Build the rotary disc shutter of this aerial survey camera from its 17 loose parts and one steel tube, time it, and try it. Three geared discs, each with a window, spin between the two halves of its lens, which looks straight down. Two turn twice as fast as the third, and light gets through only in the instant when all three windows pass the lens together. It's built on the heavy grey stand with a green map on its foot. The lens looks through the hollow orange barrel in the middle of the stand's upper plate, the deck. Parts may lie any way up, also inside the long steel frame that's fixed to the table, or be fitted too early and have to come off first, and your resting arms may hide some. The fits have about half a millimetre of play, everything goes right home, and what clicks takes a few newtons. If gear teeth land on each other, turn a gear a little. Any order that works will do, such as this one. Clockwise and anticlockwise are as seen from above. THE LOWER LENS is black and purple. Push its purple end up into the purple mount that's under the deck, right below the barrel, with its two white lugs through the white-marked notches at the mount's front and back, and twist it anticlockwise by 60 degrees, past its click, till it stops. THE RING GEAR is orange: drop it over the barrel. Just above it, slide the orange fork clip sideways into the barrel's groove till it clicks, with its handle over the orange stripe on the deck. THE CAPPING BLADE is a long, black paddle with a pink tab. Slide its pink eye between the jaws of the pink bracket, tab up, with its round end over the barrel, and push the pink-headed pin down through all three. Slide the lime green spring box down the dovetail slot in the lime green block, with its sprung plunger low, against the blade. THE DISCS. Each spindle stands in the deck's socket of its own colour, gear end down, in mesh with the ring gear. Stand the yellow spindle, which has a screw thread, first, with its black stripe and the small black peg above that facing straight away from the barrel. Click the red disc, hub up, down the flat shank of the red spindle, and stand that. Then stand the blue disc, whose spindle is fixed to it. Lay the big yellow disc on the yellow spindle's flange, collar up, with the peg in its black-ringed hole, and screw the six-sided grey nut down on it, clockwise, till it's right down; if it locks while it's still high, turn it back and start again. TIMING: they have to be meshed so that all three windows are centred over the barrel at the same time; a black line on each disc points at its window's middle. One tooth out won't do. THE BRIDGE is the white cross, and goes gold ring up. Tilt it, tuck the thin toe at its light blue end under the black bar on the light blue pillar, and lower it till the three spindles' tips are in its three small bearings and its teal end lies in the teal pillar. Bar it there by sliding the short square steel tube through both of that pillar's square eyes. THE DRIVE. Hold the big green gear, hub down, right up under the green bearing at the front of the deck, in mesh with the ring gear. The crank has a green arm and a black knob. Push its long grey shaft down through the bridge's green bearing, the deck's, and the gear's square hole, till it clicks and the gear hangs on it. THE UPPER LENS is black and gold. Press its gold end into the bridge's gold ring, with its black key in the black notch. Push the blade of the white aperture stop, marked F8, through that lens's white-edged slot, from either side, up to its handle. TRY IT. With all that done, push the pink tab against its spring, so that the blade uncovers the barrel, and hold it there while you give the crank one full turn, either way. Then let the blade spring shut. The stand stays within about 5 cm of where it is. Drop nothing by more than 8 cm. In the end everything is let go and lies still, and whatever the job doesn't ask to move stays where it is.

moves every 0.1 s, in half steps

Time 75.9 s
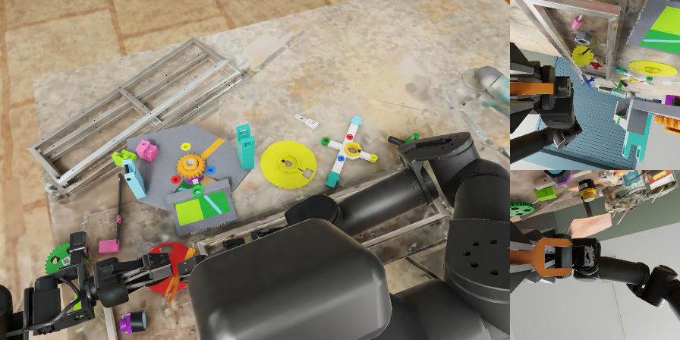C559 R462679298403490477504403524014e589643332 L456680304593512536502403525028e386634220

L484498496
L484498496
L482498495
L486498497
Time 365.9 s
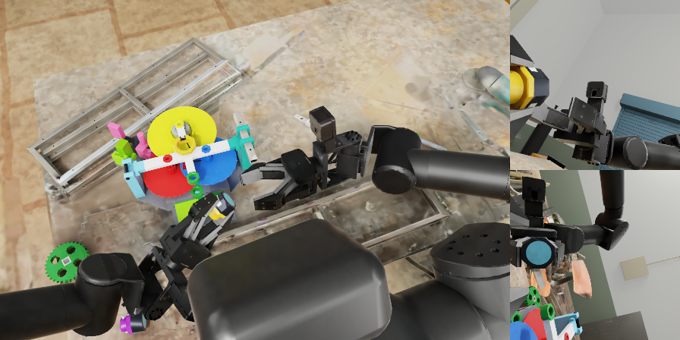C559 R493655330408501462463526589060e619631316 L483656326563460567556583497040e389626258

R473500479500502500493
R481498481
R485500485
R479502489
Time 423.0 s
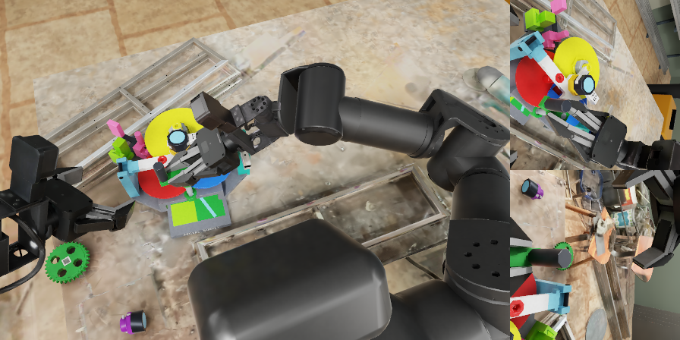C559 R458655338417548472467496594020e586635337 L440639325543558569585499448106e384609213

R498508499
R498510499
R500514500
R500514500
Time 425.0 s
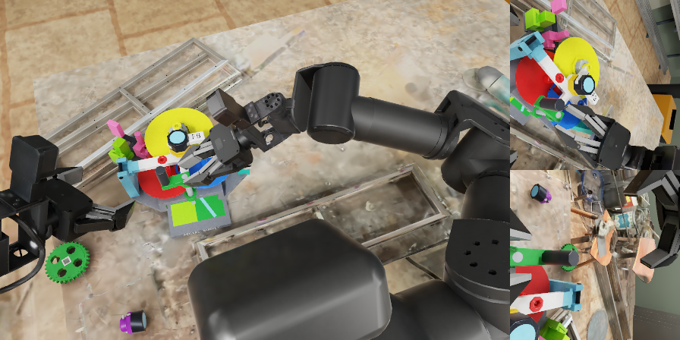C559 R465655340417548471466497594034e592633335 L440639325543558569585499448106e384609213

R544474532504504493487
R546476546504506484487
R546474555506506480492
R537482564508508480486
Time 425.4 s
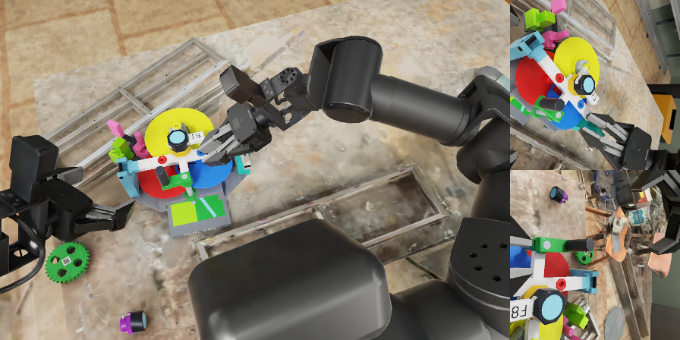C559 R474651349423558476469498595021e595626336 L440639325543558569585499448106e384609213

R527492561508508480487
R519496550506506480491
R510496532502504488500e481490510
R501506523503502490500e479498510
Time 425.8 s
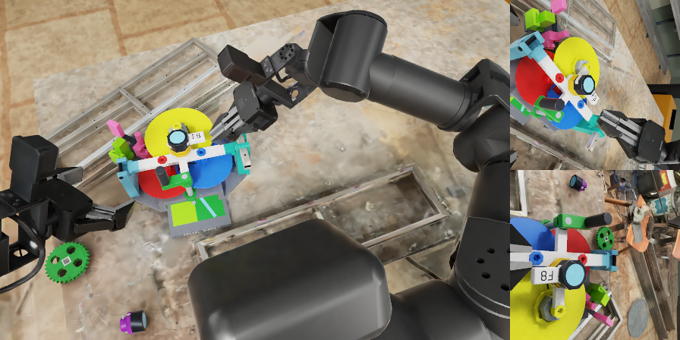C559 R478651358429568481472498596010e592622338 L440639325543558569585499448106e384609213

R495518518503502490500
R494520515501504489500
R496514512503502490500
R497510510502502492500
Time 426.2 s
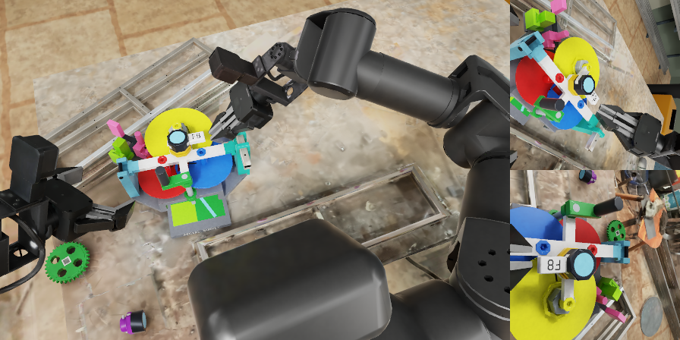C559 R477654361434573483474499597009e589621340 L440639325543558569585499448106e384609213

R498510508501502494500
R497512510501502494500
R497512510501502494500
R496508507
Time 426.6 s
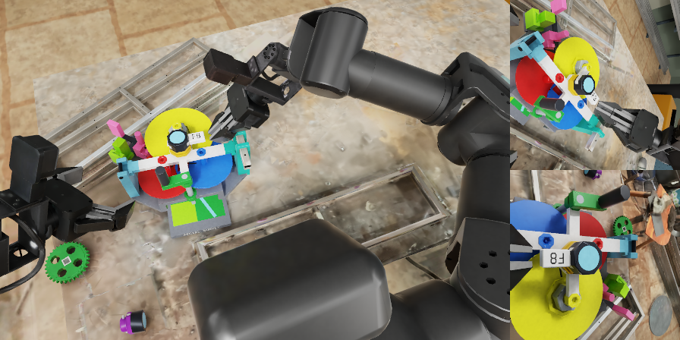C559 R476656363437576485475499597009e586621341 L440639325543558569585499448106e384609213

R498504504
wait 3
R498500499
R494500499
R492500498
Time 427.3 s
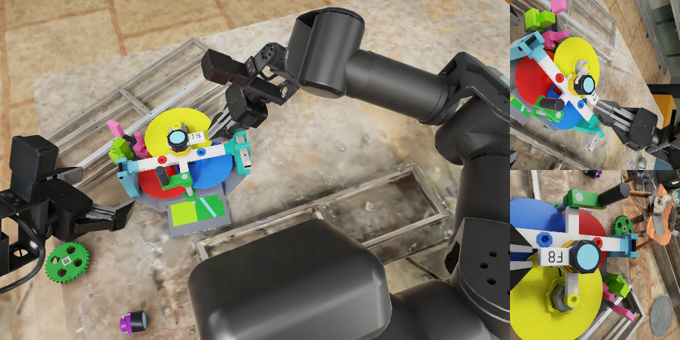C559 R475657363437576485475499597009e585621341 L440639325543558569585499448106e384609213

R492500498
R492500498
R491500500
R496498500
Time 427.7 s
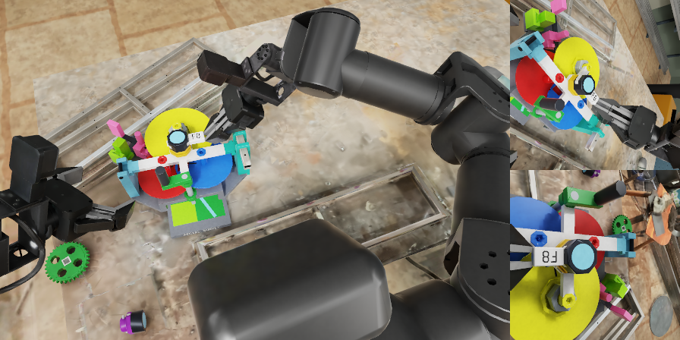C559 R474657363437576485475499597009e584621341 L440639325543558569585499448106e384609213

hold
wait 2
R516484504 L500510496494486495500
R534470509 L500522491487472491500
R543462513 L504532484483470489495
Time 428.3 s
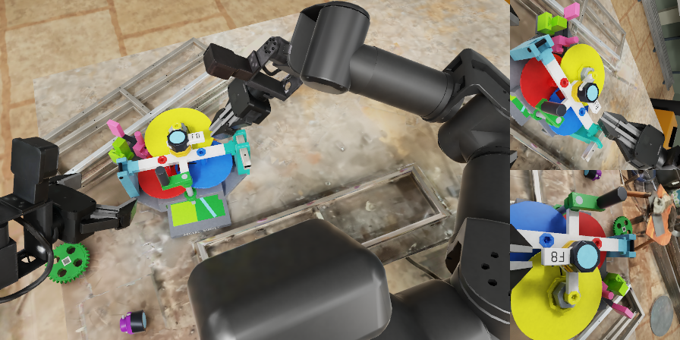C559 R478653364437576485475499597009e587619341 L440641324536560571591493460106e384609213

R544460511 L502534483483468489495
R540464492502512505529 L502534483483468489493
R540470476502526514529 L503536481483468489495
R541476465500528518540 L501540480486468488494
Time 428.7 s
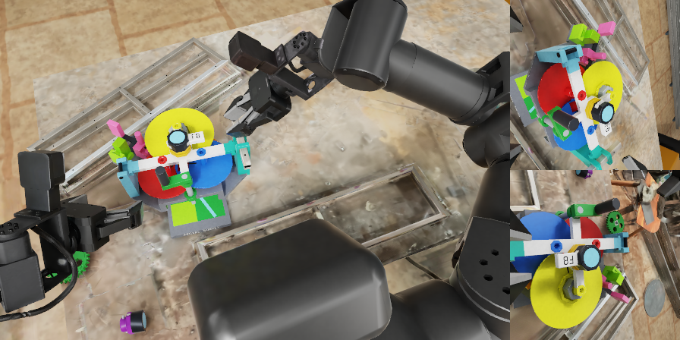C559 R486646361431572493488497599038e597618336 L440648322523566572597482486098e384610212

R543480466499528515538 L501542480484470487500
R543478466499528515540 L502542479481468488494
R543478466500528518540 L500542478483468489500
R542478468500528518534e572504440 L501544476484470487494
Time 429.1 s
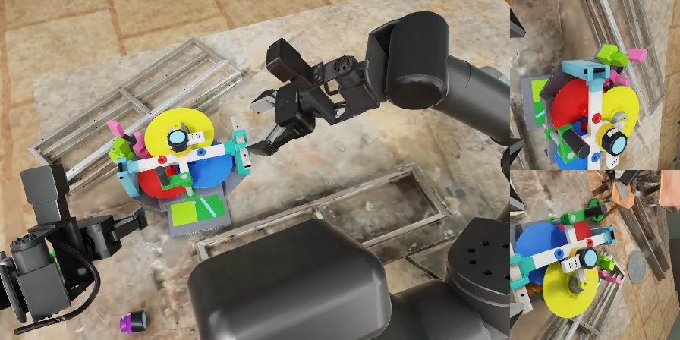C559 R494641355422562509509498600092e611620327 L439655318511572568596474512092e384612212

R543482468499528515520e571490433 L499546475484468487500
R526492480500516509508 L499546475483468489494
R511504492 L500546473481468488500
R499502497 L500546473481468488494
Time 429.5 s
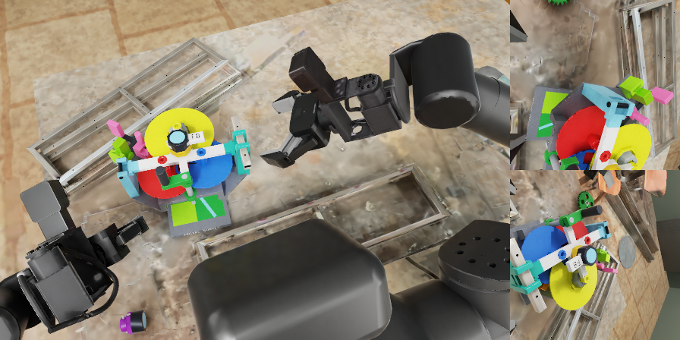C559 R499639352420558516519499598107e619619319 L437664314501579561587469539085e384613213

L500548473483468489495
L500548470484468487493
L500548469482470486495
L498546470481470488494
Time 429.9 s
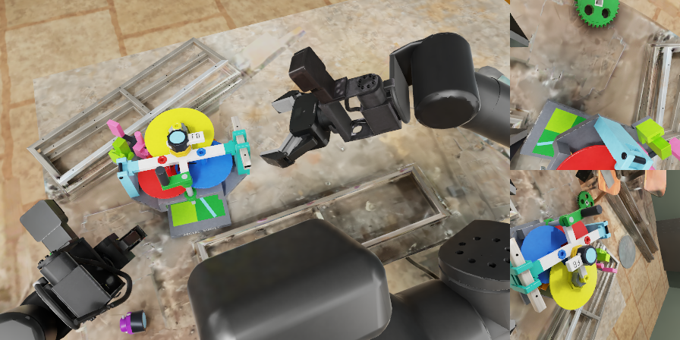C559 R499639352420558516519499598107e619619319 L436672309495585553574468559078e383614216

L498546470483468489500
L499546468483468489494
L500548466481468488500
L500546466481468488494
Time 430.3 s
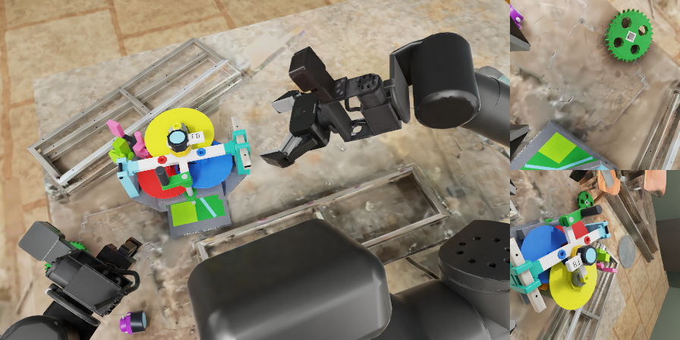C559 R499639352420558516519499598107e619619319 L435681303490592539551471581071e382615224

L501544467483468489495
L502544465483468489493
L503544463481470488495
L501542464481470488500e500504538
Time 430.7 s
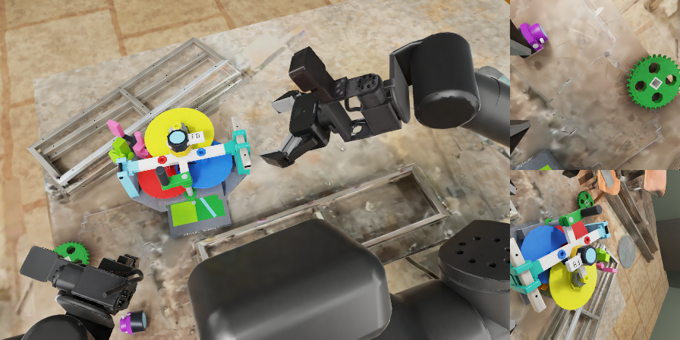C559 R499639352420558516519499598107e619619319 L434690296491596525528479594064e382617232

L500536469485468490500e502508535
L500534469485468490500
L506536467484468487500
L502520483492482494500
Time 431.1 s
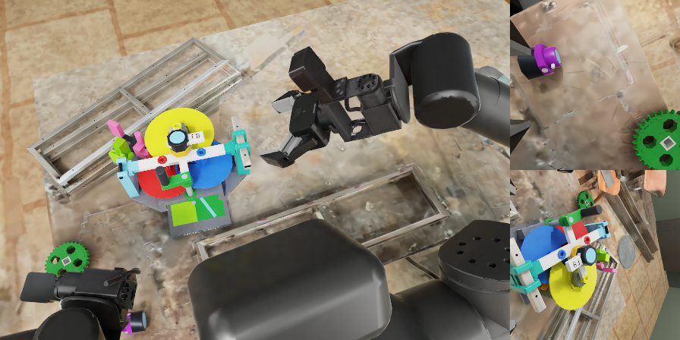C559 R499639352420558516519499598107e619619319 L434697290494599512505488599064e383620237

L503516486494484495500
L503518481492478494500
L503518481492480494500
L503510490495490497500
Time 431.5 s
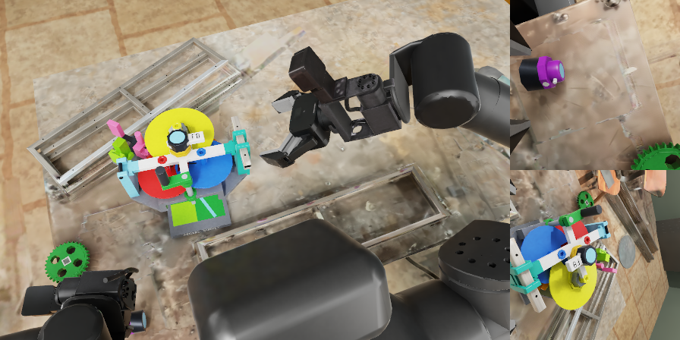C559 R499639352420558516519499598107e619619319 L435700287496600507492493599064e384623238

L500508491495490497500e504528488
L501510489494488495500e504532484
L502516483494488495500
L502512488495488497500
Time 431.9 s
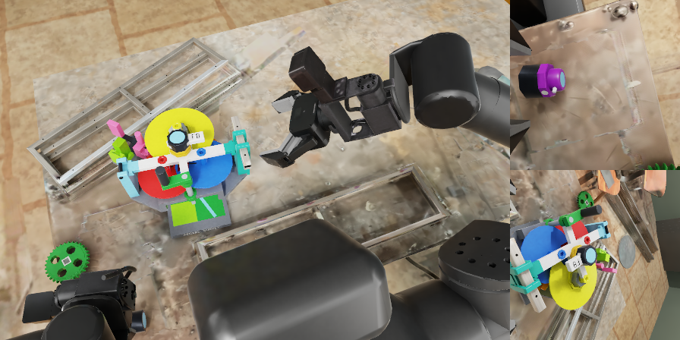C559 R499639352420558516519499598107e619619319 L435702284499600502484497599064e384628236

L502510488495488497500
L502508492495490497500
L500506496496494498500e504518488
Le504514488
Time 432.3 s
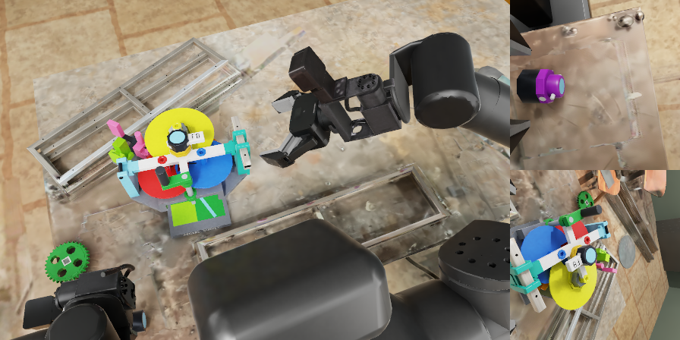C559 R499639352420558516519499598107e619619319 L436703283500600500479500598064e385630236

L501504494
hold
hold
hold
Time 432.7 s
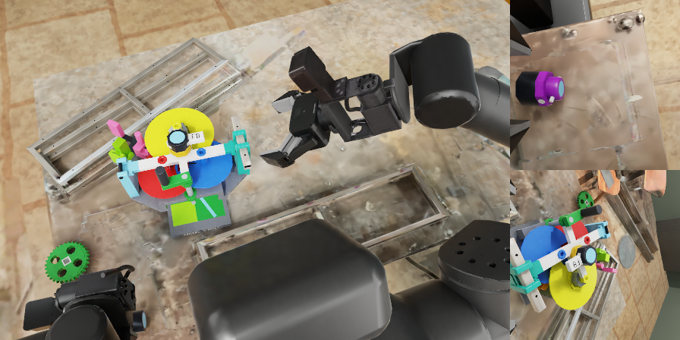C559 R499639352420558516519499598107e619619319 L435704283500600499479501598064e385631236

hold
L504518502
L507534504
L508528502
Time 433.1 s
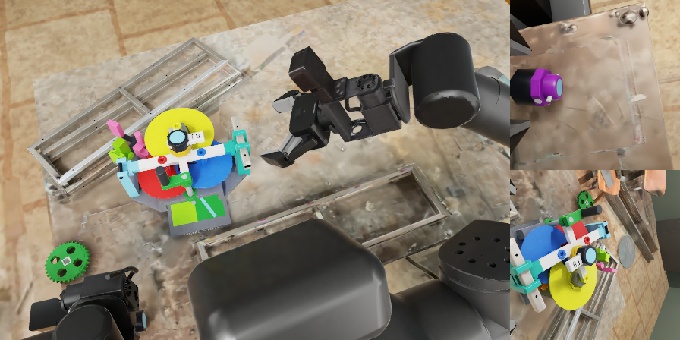C559 R499639352420558516519499598107e619619319 L436707283500600500479500598064e386633236

L504524500
L502524501
L501520498
L501516498
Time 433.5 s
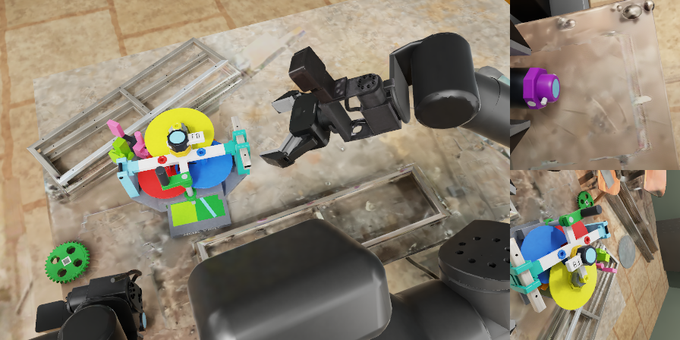C559 R499639352420558516519499598107e619619319 L436712283500600500479500598064e387635236

L500516500e506518492
L502516501e506518492
L502518496
L501510498
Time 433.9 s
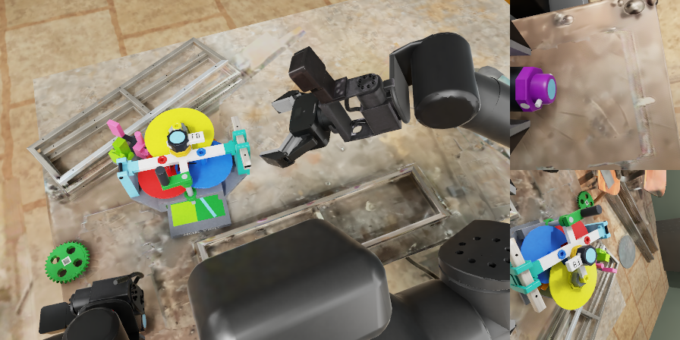C559 R499639352420558516519499598107e619619319 L437714283500600499479501598064e387638235

L500508500
L501508503
L501506503500500500460
L502502501500502500460
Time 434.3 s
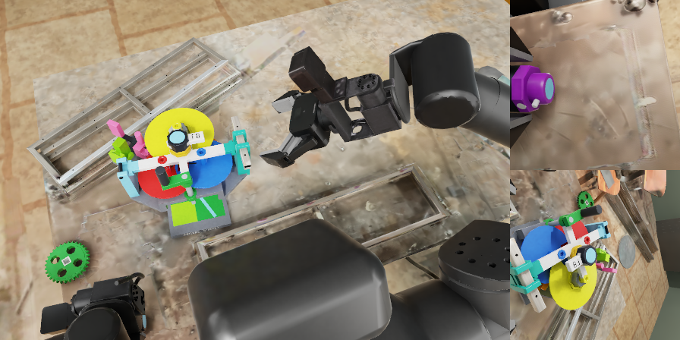C559 R499639352420558516519499598107e619619319 L436716283500600499479501598047e387638235

L500500500500500500460
L500500500500500500460
L500500500500500500460
L500500500500500500460
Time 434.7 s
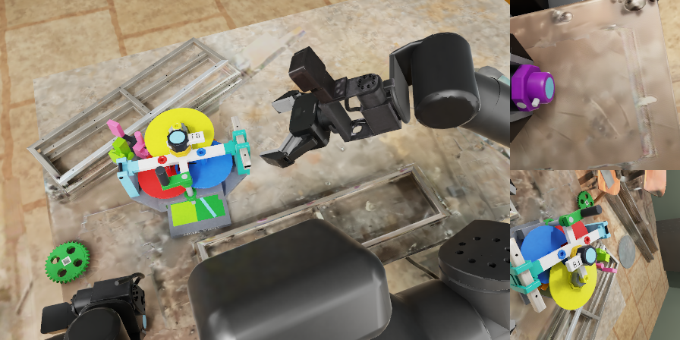C559 R499639352420558516519499598107e619619319 L437716283500600499479501598042e387638235

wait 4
L500476500
L500450500
L501460516512512508490
L503484529522522514490
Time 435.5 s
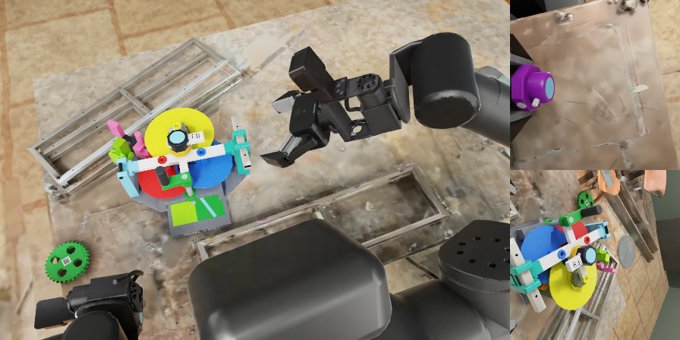C559 R499639352420558516519499598107e619619319 L436709286496600505484494599042e387635237

L508496524519528515490
L506496523521528516490
L506496523521528516490
L507498522521526516490
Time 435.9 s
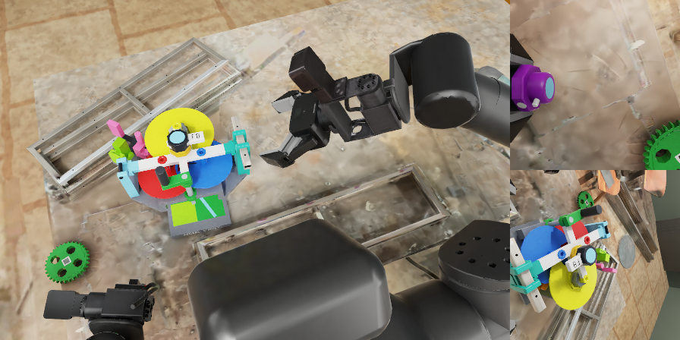C559 R499639352420558516519499598107e619619319 L438708291488596523505477597042e387634241

L505498525521526516490e504510505
L501500523520526517490e504514493
L501502521520526517490
L502502522520526517490
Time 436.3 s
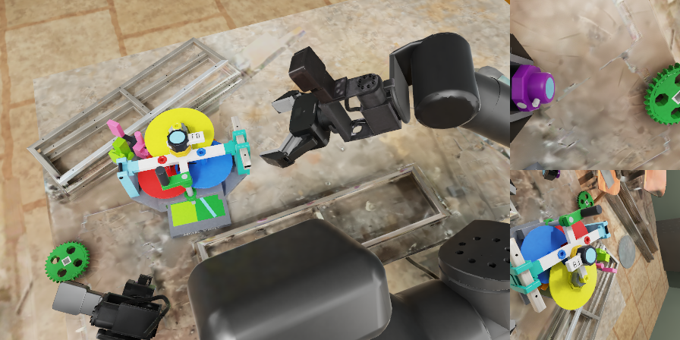C559 R499639352420558516519499598107e619619319 L438707297483589542527463589042e387635242

L503498524520526517490
L504498527521526516490
L503498529523526516490
L501498528523526516490
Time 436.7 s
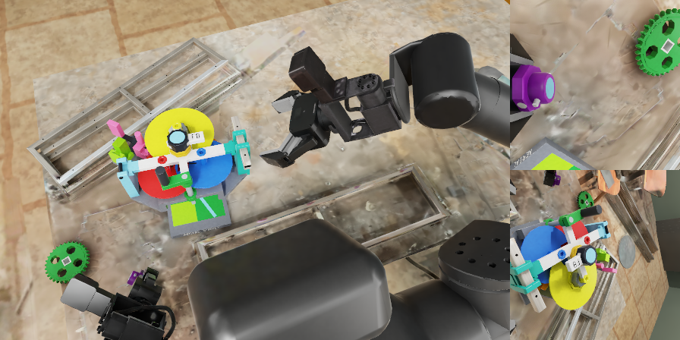C559 R499639352420558516519499598107e619619319 L440706303483578560548453574042e387635241

L502498526523526516490e498502486
L502496526522524518490
L501498525522524518490
L503496529523526516490
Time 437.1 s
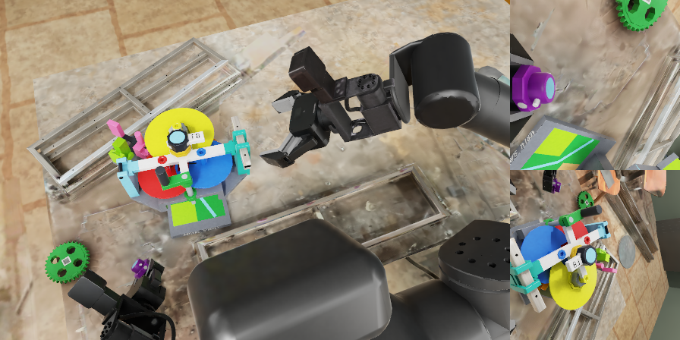C559 R499639352420558516519499598107e619619319 L441705309487565575566449555042e387636240

L502496526523526516490
L501496528523526516490
L501498528522526518490
L501494528522524518490
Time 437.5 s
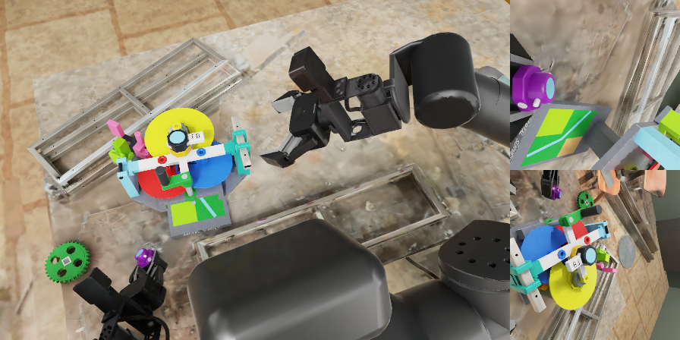C559 R499639352420558516519499598107e619619319 L442704314496550587581451532042e387635240

L503494529523526516490
L503496529523526516490
L501496528523526516490
L505494530525526517490
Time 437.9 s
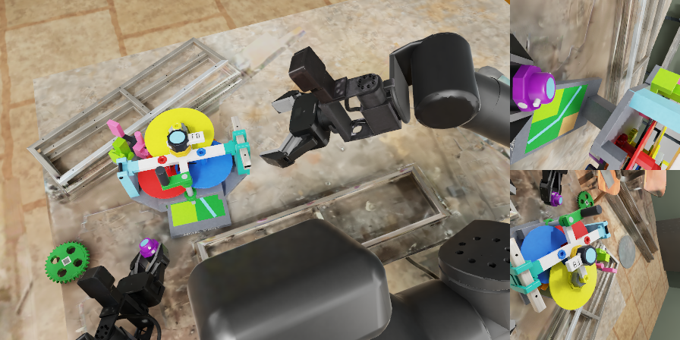C559 R499639352420558516519499598107e619619319 L443703320509535593590457507042e387635242

L503494529524526519490
L503494529523526516490
L502494530523524516490
L504492531525524517490
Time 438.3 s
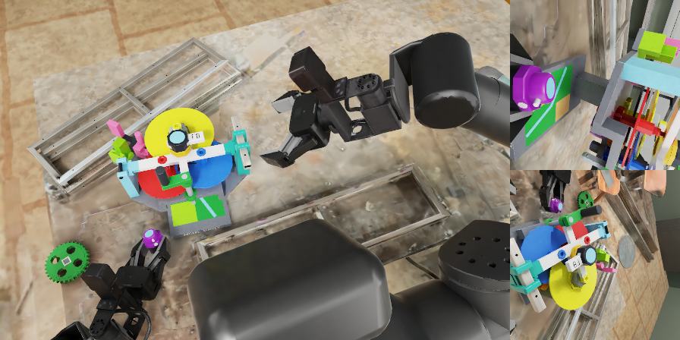C559 R499639352420558516519499598107e619619319 L444703326523521595594470484042e389637246

L505492530526526516490
L503494529523526516490
L502494526521524516490
L503492524520520513490
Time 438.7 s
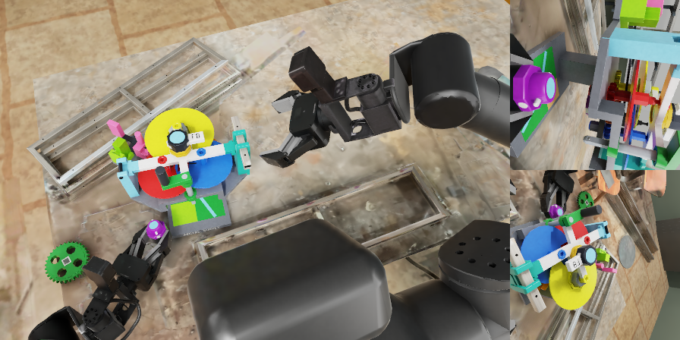C559 R499639352420558516519499598107e619619319 L445702331539509592591484463042e390639250

L503494520517516511490
L503498511509508505490
L502496510509508505490
L505496512510512507490
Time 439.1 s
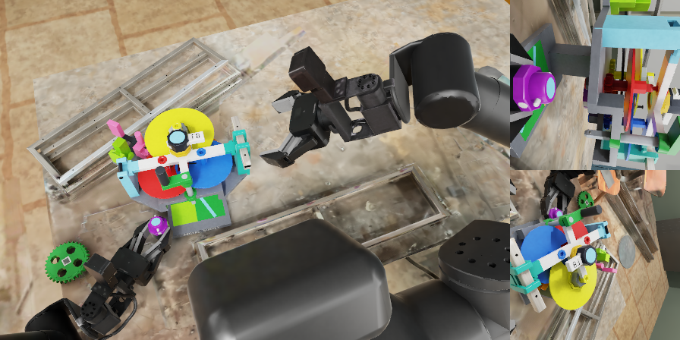C559 R499639352420558516519499598107e619619319 L445702333546505589589492455042e392641253

L503494515513514509490
L503492515514514507490
L500496509507506504490
hold
